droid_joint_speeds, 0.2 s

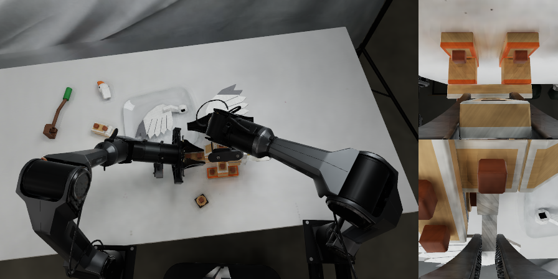R joints 50 103 -77 -28 54 -114, 324 -41 159, 50 0 -87, 4 100 2, 12. L joints -10 113 -46 -87 56 -34, 262 26 73, -3 -86 -51, 100 -3 0, 31. Camera -20 -13 840, 40 1 -92, -11 -99 -6

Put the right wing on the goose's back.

[-0.04, 0.01, 0.01, -0.01, 0.09, -0.06, 1.00, 0.02, 0.00, 0.01, 0.00, -0.04, -0.01, 1.00]
